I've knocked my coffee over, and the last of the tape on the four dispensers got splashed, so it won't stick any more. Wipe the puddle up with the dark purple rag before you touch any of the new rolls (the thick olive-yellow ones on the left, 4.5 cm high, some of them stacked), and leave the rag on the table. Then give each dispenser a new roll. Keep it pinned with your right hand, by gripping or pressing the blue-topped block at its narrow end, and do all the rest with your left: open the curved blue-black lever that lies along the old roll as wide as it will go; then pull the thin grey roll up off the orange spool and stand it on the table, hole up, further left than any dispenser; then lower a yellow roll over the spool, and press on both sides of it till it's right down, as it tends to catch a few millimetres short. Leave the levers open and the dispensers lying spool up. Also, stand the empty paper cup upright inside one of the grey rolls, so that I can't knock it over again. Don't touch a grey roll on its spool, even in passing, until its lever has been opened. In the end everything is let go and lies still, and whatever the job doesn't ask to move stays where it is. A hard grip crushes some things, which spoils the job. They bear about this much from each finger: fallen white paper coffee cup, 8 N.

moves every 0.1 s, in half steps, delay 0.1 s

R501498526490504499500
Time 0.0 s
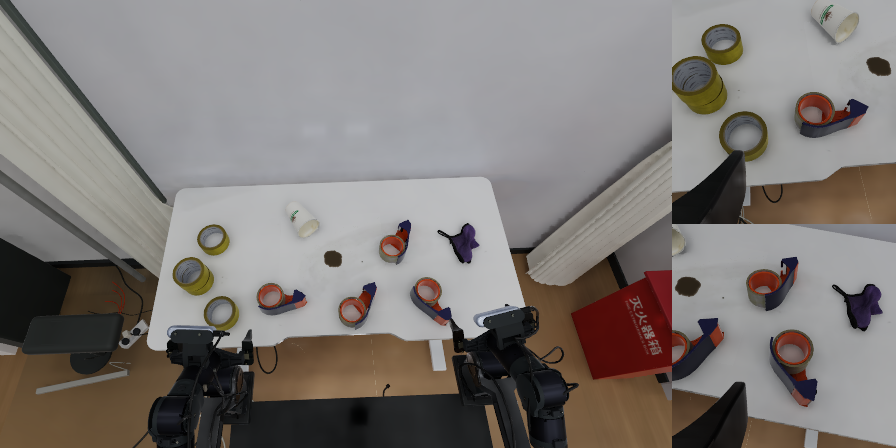C561 R574708309487567573597494523125 L431704297502568573600498499124

R501498550480508501500
R505498594466516500500
R511496627460522502500
R522514645460526500500
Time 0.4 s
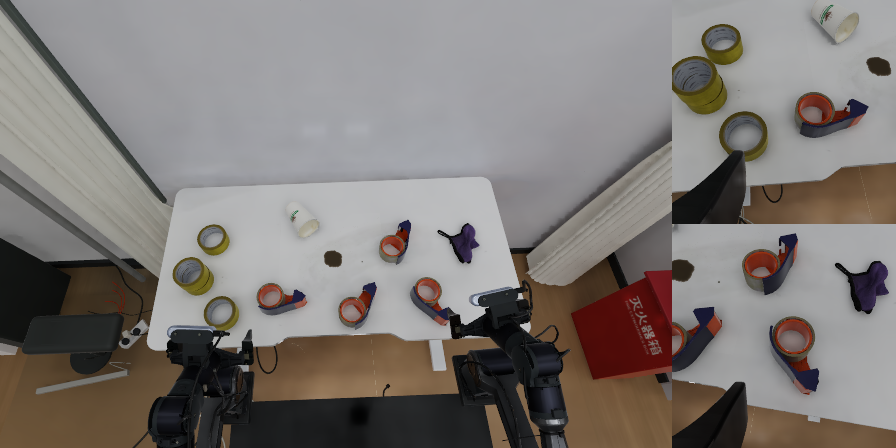C561 R575710320491581558598498518125 L431704297502568573600498499124

R530534650464528502500
R538560642470528502500
R545576635474526503500
R549588629478526503500
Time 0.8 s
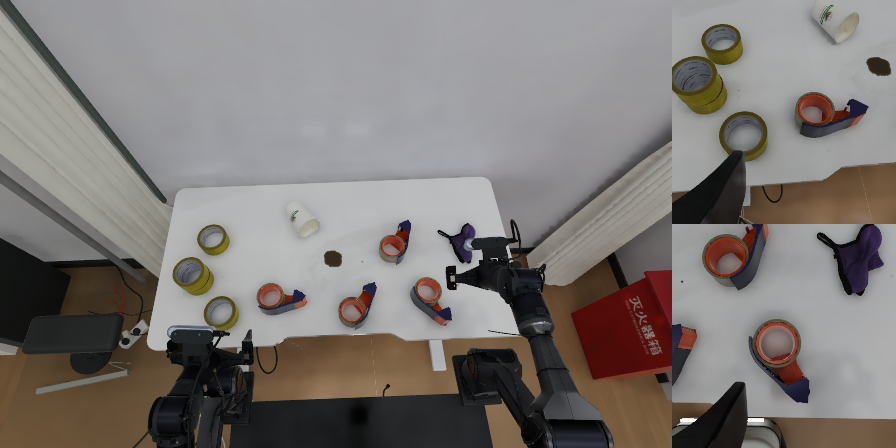C561 R580719342498592538600501504125 L431704297502568573600498499124

R551592625482526503500
R551596623482526503500
R551596621484526503500
R551598621482526503500
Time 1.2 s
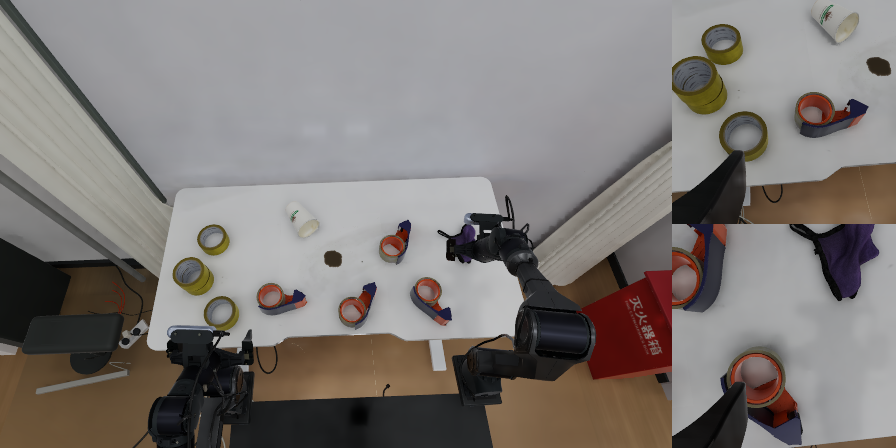C561 R588736361500597524599502490125 L431704297502568573600498499124

R554598619482524501500
R554594613482524501495
R552592603480522499495
R542574576482518501500
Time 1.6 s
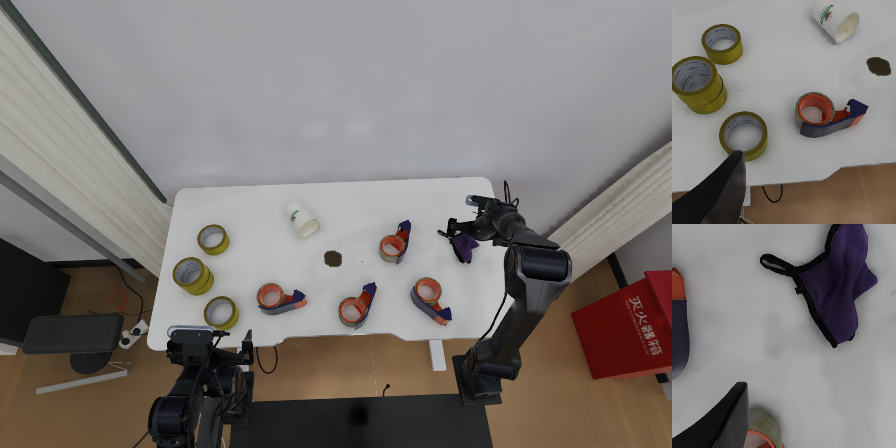C561 R596753381502599514597502476121 L431704297502568573600498499124

R531558554484514501500
R519532527490508499500
R511514511494504500500
R508504500
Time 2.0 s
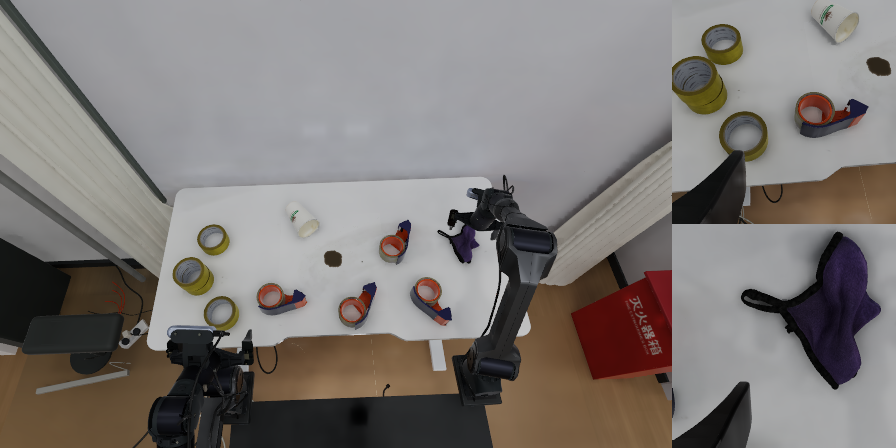C561 R599760387502600508596501470120 L431704297502568573600498499124

R506500500
R506500498
R506500498
R504502498
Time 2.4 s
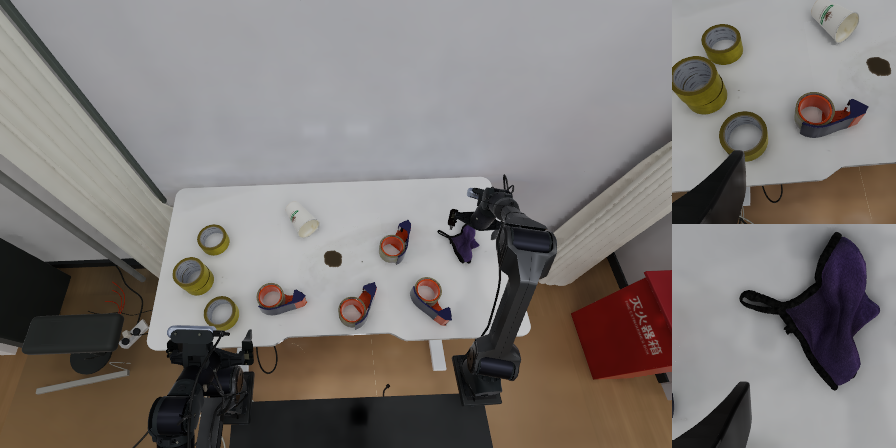C561 R599760387502600508595501470120 L431704297502568573600498499124

hold
hold
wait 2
R504524504
R507548510
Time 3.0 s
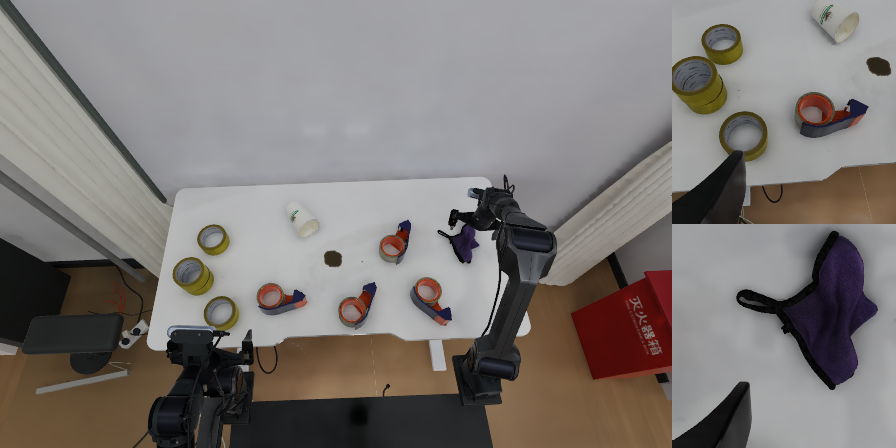C561 R600761387502600507595500470120 L431704297502568573600498499124

R515586519500500498494
R519608527502500498494
R516610529
R513602525
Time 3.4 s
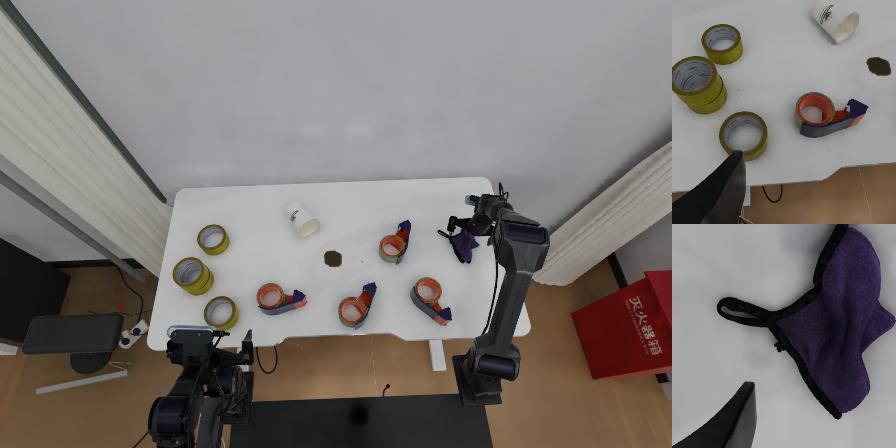C561 R602778388502600503595499469115 L431704297502568573600498499124

R509582523506498498500
R507568520506498498500
R503540516506498498500
R503518514506498498500
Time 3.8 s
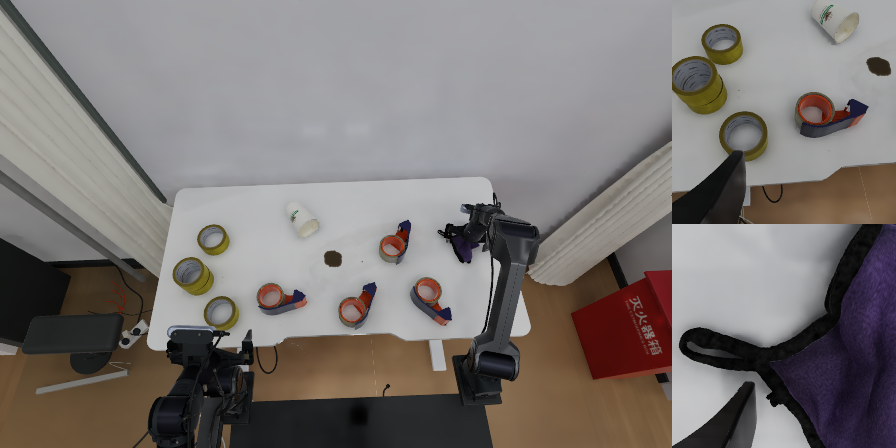C561 R603790390502600504595499469115 L431704297502568573600498499124

R501504510506498498477
R502504508504498500477
R500504504504500500461
R500504502502498500471
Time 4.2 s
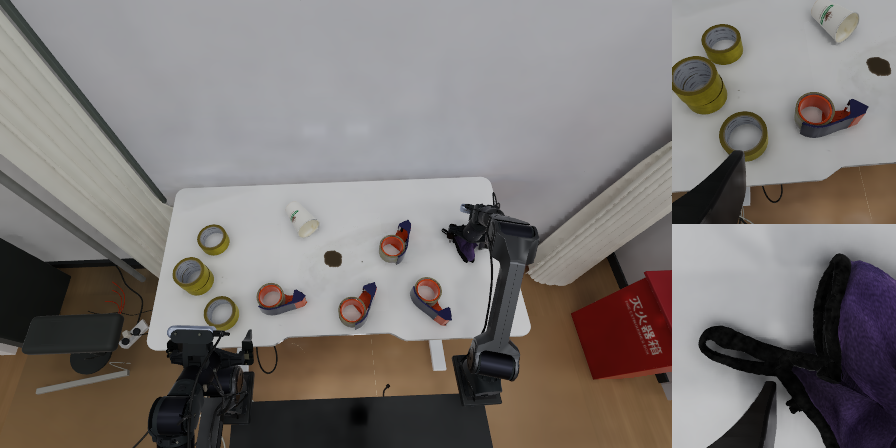C561 R603790391503600506595499470079 L431704297502568573600498499124

R500504500502500500460
R498504498500500500468
R498508496500500500460
R496512494498500502474
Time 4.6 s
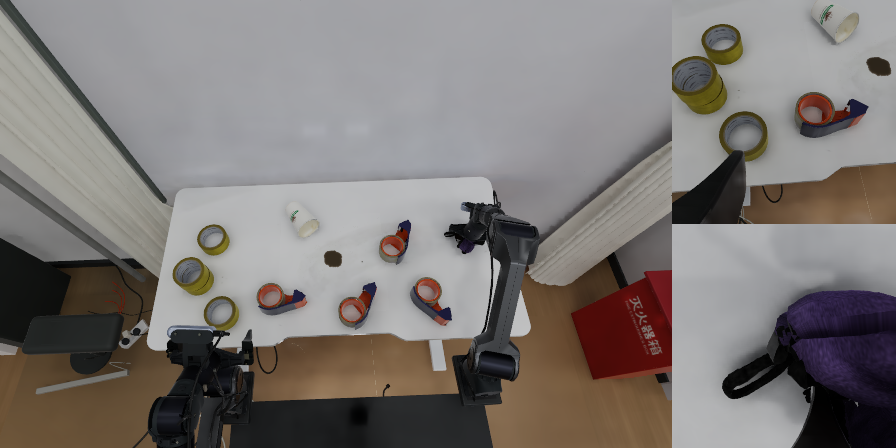C561 R603789392503600507595499470035 L431704297502568573600498499124

R498512492498500502477
R496512492498500500484
R496510494498502500485
R494512494498502502487
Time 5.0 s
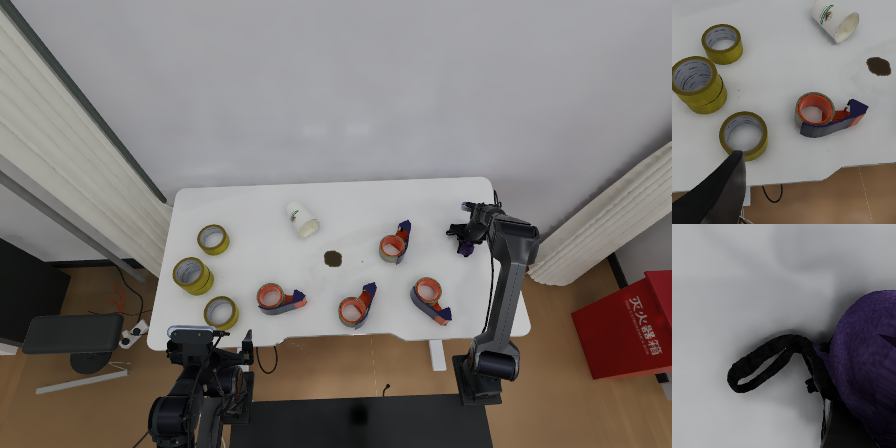C561 R604789393503600508595499470025 L431704297502568573600498499124

R494510492498500502487
R494510492498500502487
R492510492
R492510492
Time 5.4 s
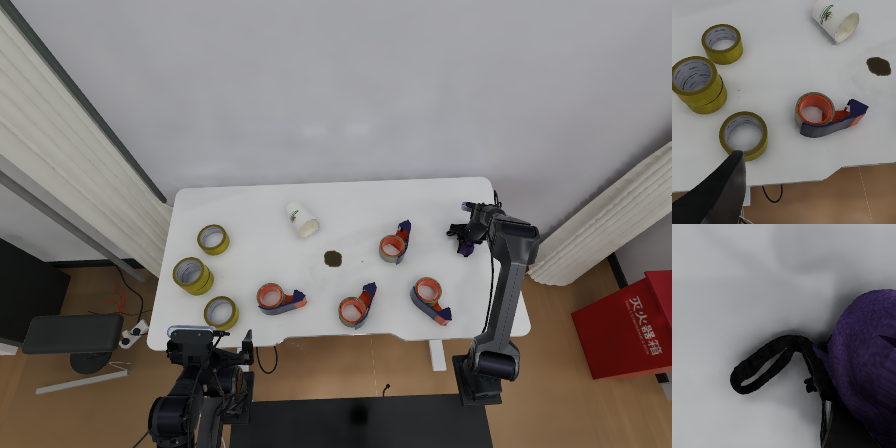C561 R604789393503600508595499470025 L431704297502568573600498499124

R492510492
R492510492
R492510492
R492510492
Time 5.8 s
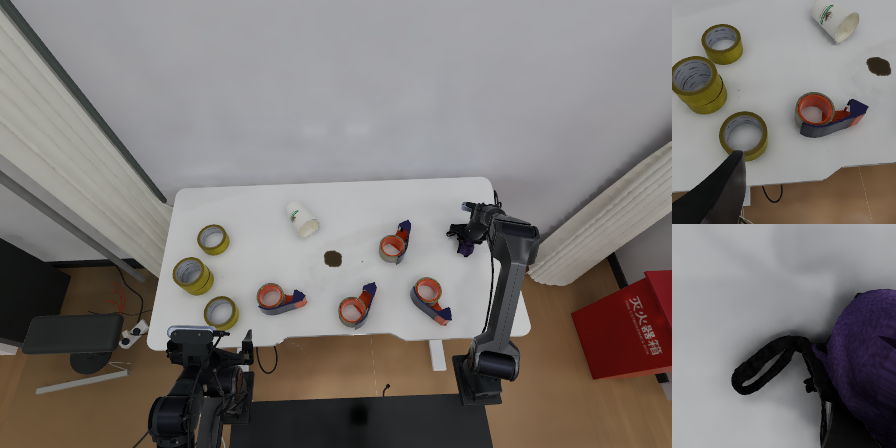C561 R604789393503600508595499470025 L431704297502568573600498499124

R492510492
R492484492
R490458491
R455430482496488502490
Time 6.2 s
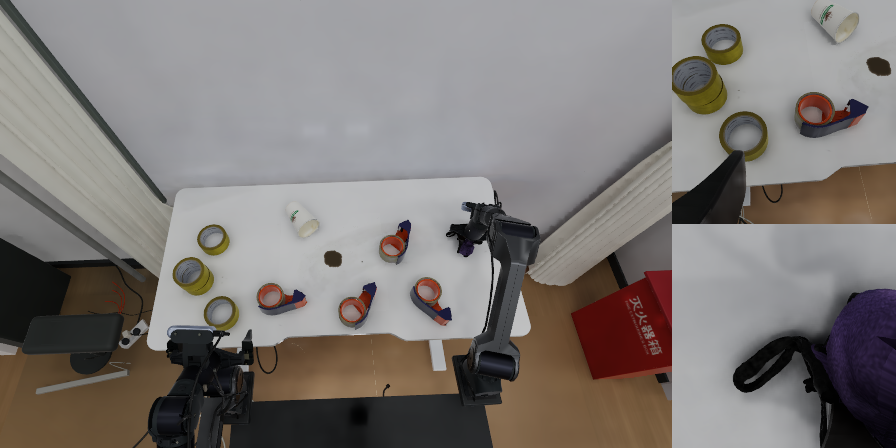C561 R604788392503600508595499470025 L431704297502568573600498499124

R421406478498478500490
R381404475500466500490
R355416472500458500490
R350428466500454500490
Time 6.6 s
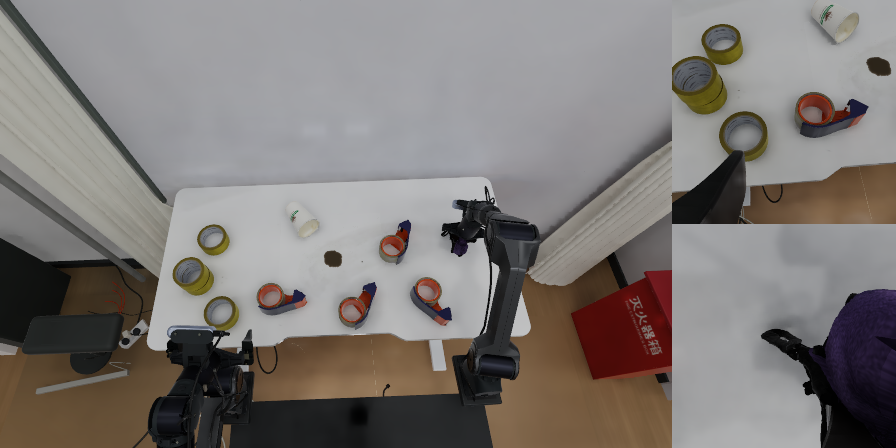C561 R589776388502600507599500484025 L431704297502568573600498499124

R350432462500452500490
R352432460500452500490
R352432460500452500490
R350436462500452500490
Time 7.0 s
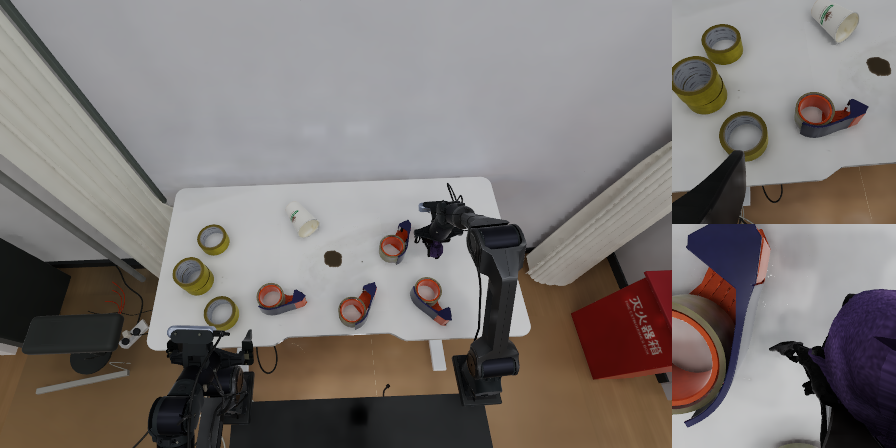C561 R564768382499600507599500511024 L431704297502568573600498499124

R350440464500452498490
R347460478500454498490
R342476493502456500490
R345502514502460500490
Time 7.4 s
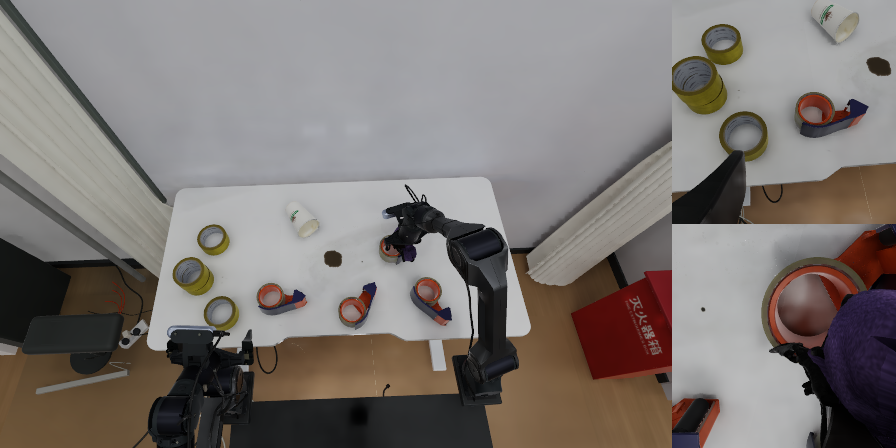C561 R539763378497600507593500536024 L431704297502568573600498499124

R351526522500462500490
R358544530500464498490
R362552537500464498490
R370556537500466500490
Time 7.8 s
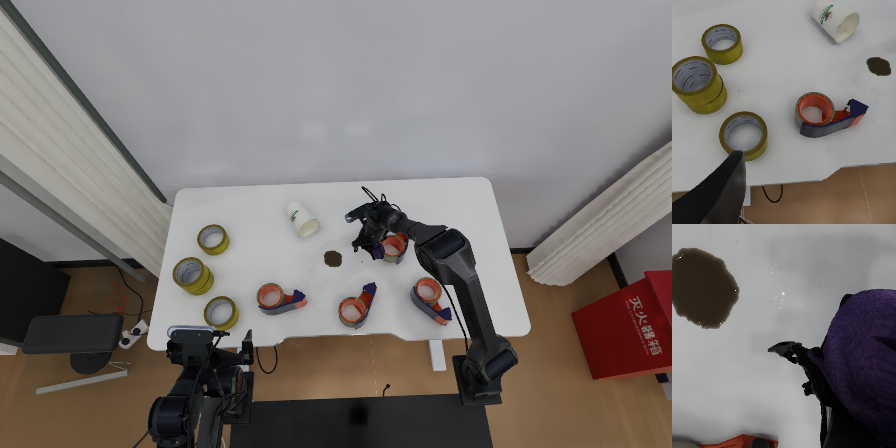C561 R514773383496600506584500554024 L431704297502568573600498499124

R376554535500468500490
R410558525500476500490
R441562513498486500490
R455552488498492500490
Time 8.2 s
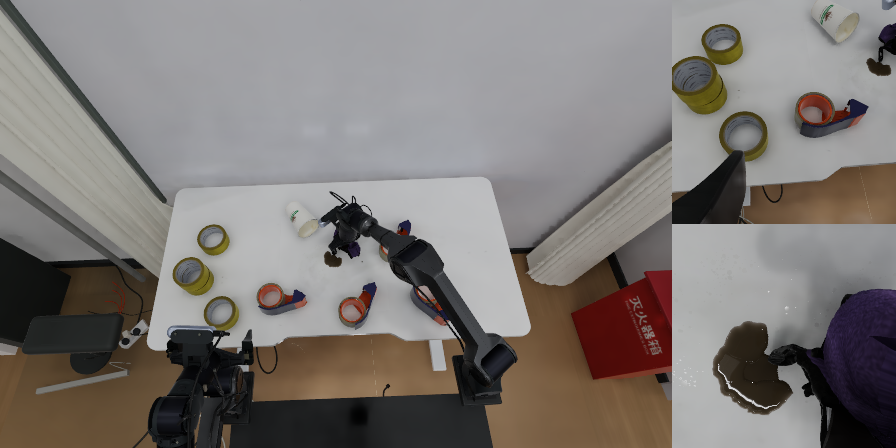C561 R499786388495600506575500566024 L431704297502568573600498499124

R454538467
R437518446
R424518426
R420518416
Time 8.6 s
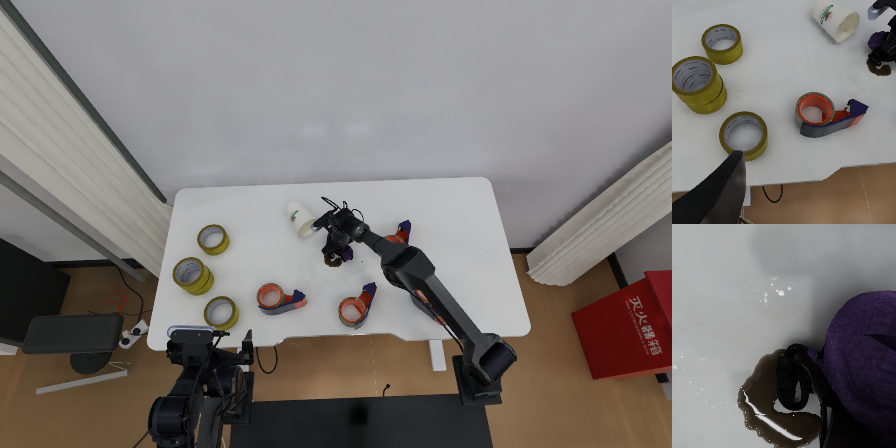C561 R491788385495600507574499567024 L431704297502568573600498499124

R421518410
R462518432
R503520454494500496490
R544520494494500494490
